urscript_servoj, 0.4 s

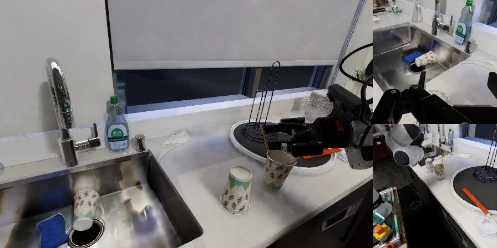R joints 2 -16 2 -161 116 126 29, 458 185 223, 57 77 -28, 81 -58 4, 82. Camera 134 551 446, 84 -36 -41, -37 -93 6
servoj([0.0404, -0.2778, 0.0370, -2.8049, 2.0185, 2.1958, 0.5017])
rq_move(19)

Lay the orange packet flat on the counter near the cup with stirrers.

servoj([-0.1196, -0.2567, -0.0712, -2.5886, 1.2776, 2.2163, 0.9025])
rq_move(66)
